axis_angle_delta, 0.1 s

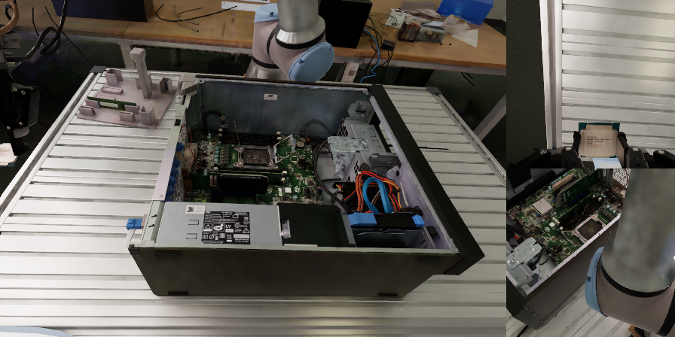R 484 -459 170, 40 4 -92, -7 100 1, 42. Camera 818 -98 504, -68 7 -73, 2 100 8

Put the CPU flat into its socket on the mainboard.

position: -2.0 5.7 3.6; rotation: 0.00 0.00 -1.00 15.9; gripper: 3.2
